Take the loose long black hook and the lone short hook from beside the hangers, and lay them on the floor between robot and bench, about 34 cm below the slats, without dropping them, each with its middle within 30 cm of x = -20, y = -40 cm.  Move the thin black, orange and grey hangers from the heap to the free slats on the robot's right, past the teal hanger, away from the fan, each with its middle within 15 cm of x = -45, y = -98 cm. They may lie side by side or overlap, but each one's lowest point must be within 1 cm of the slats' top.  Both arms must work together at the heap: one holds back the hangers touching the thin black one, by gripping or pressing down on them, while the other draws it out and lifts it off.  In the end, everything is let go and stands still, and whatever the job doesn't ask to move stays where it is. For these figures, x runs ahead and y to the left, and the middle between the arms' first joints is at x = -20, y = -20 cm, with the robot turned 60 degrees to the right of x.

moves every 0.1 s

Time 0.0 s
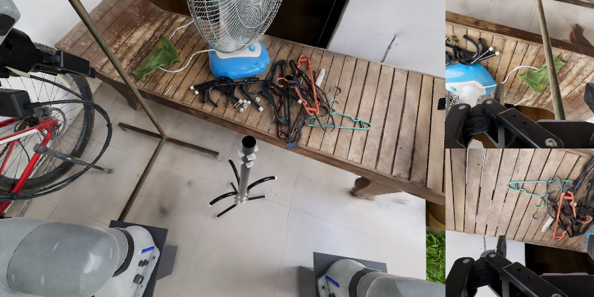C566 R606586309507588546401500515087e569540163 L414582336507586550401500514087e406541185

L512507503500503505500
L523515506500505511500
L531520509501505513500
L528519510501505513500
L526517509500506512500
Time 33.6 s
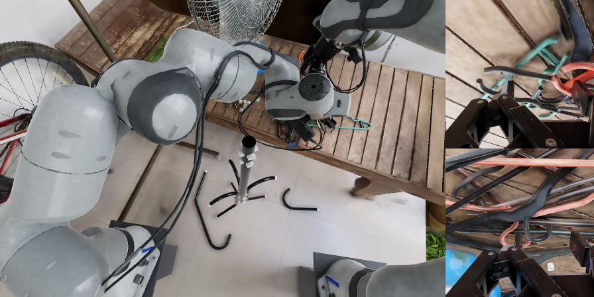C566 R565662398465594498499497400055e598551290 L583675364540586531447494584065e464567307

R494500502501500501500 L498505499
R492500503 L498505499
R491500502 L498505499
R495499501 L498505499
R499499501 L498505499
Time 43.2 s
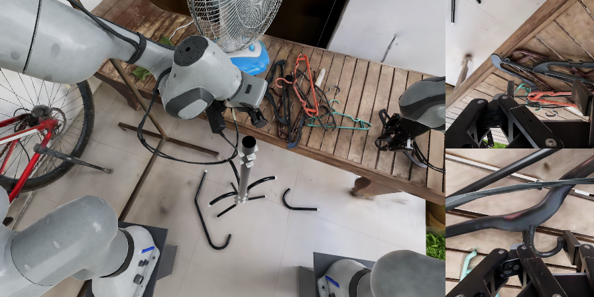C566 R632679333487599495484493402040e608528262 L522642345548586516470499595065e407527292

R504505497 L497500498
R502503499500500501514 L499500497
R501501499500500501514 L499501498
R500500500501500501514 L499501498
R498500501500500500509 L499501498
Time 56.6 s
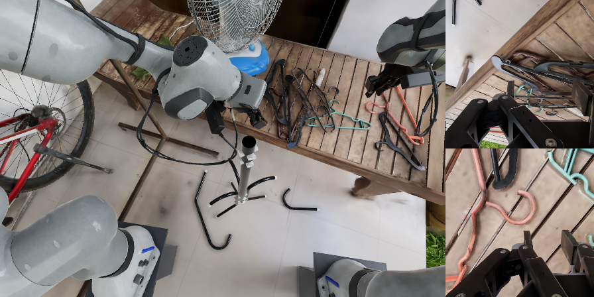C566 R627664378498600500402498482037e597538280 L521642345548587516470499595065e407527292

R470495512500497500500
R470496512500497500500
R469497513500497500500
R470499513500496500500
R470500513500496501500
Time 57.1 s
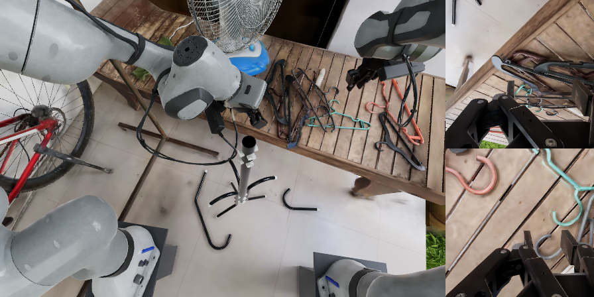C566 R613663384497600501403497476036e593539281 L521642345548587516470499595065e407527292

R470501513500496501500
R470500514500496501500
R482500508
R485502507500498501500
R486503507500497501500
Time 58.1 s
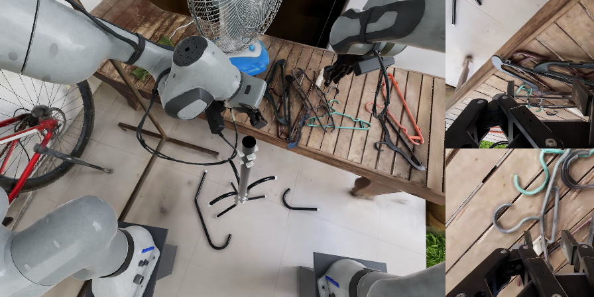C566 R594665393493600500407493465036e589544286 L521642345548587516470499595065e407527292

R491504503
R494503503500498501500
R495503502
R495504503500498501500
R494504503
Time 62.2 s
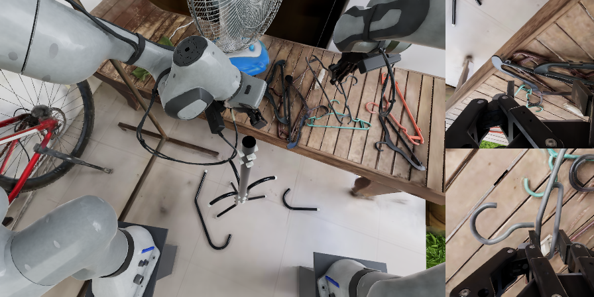C566 R599662392496600501406497467026e589542285 L521642345548587516470499595065e407527292

R533500492500503499490
R533500494500502499490
R533499493500502499490
R532499492500502499490
R532500492500502499490
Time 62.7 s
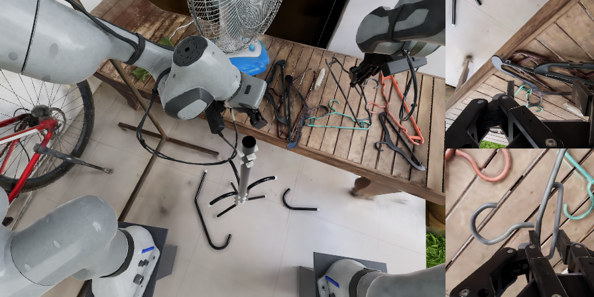C566 R617662388498600501404499471026e594541284 L521642345548587516470499595065e407527292

R532501493500503500490
R532502493
R533503493500502500490
R533504494
R532504495500502499490
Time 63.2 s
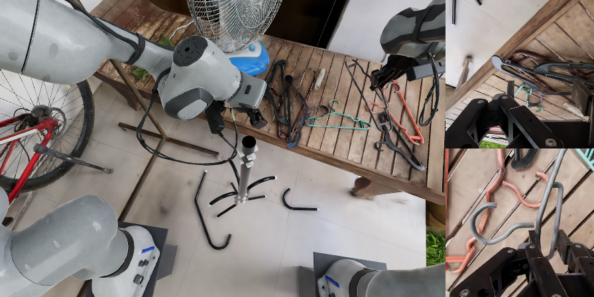C566 R634663384499600501403499475026e600542283 L521642345548587516470499595065e407527292

R532504495
R533504495499502500490
R533505495
R533506495500501500490
R532507495500502500490
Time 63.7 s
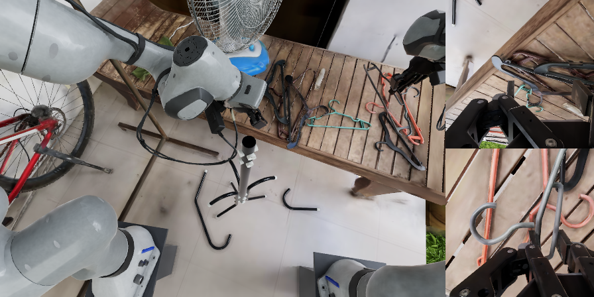C566 R652666380499600501402499479026e606546283 L521642345548587516470499595065e407527292

R532507494
R533507495500501500490
R533507495500501500490
R532509495499502500490
R531510495
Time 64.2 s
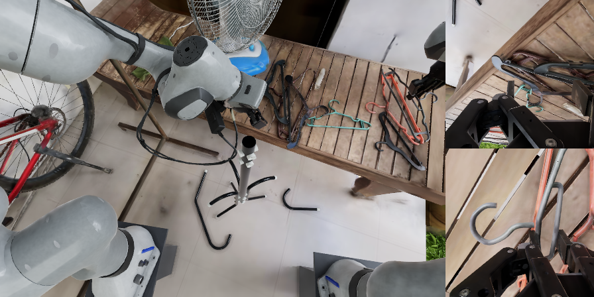C566 R669670376500600500402500482026e613551284 L521642345548587516470499595065e407527292

R531511496
R532511495500501500490
R529512496
R523512497
R517510499500501501490
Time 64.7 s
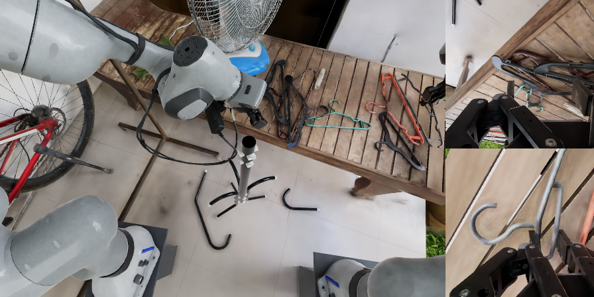C566 R682675373500600500401500483026e619558285 L521642345548587516470499595065e407527292

R509504500
R508504500
R507506500
R509508499
R508507499
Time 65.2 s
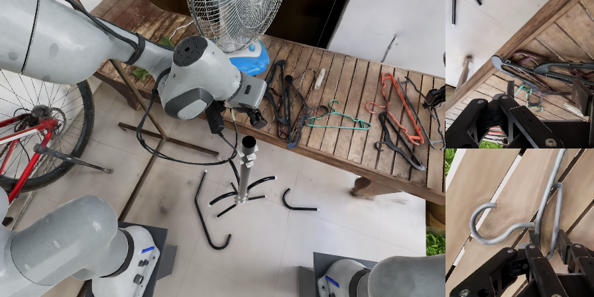C566 R687679372499600500401499484026e622562285 L521642345548587516470499595065e407527292

R506504500
R505504501
R506505500499500500490
R506505500
R503502500499500500515
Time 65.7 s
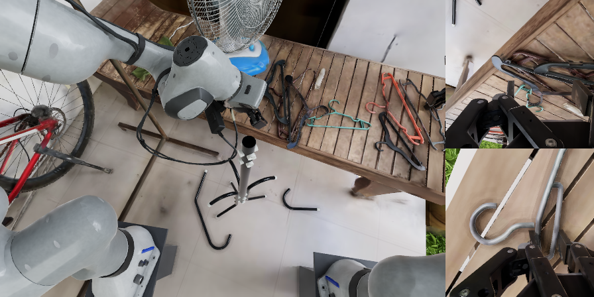C566 R690681372499600499401499484026e623565286 L521642345548587516470499595065e407527292

R501501501500500499515
R500500500500500499515
R500500500500500500508
hold
hold
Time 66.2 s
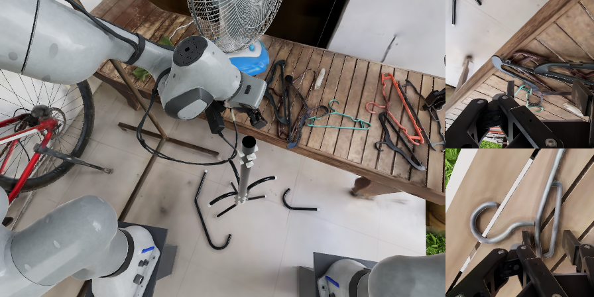C566 R690681372499600500401499484040e623564286 L521642345548587516470499595065e407527292

hold
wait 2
R500476500
R500453500
R499436499
R498440497
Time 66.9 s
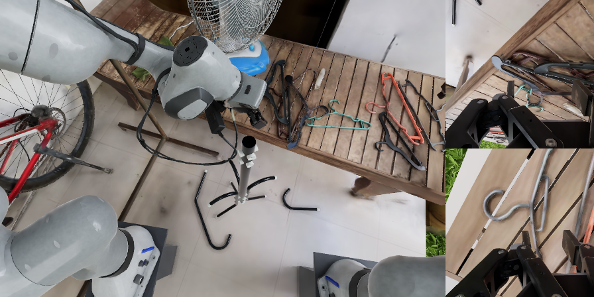C566 R690661373499600500401499484040e621557283 L521642345548587516470499595065e407527292

R500473498
R501495498
R501506499
R501503500
hold
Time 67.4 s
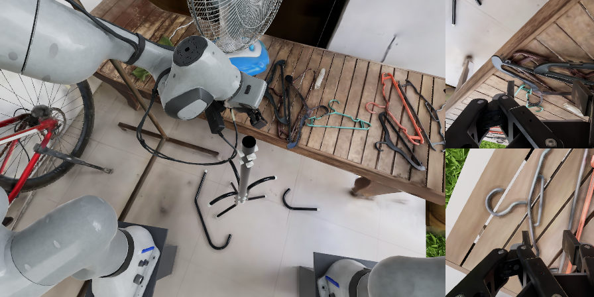C566 R690657372499600500401499484040e620554282 L521642345548587516470499595065e407527292

hold
hold
hold
hold
hold
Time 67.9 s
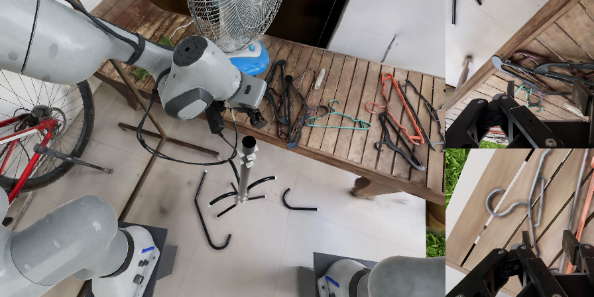C566 R690657372499600499401499484040e620554282 L521642345548587516470499595065e407527292

hold
hold
hold
hold
hold
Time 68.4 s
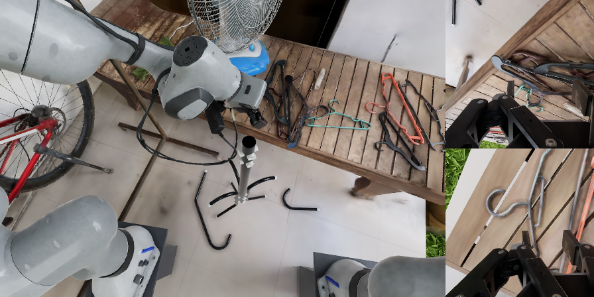C566 R690657372499600499401499484040e620554282 L521642345548587516470499595065e407527292

hold
hold
hold
hold
hold
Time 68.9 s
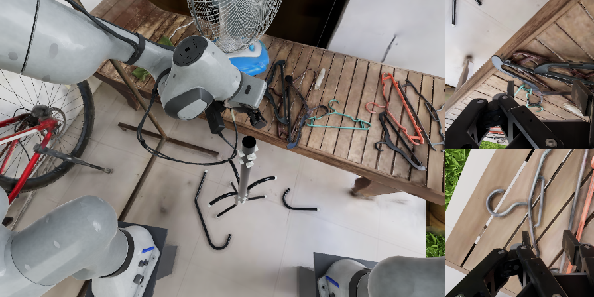C566 R690657372499600499401499484040e620554282 L521642345548587516470499595065e407527292

done
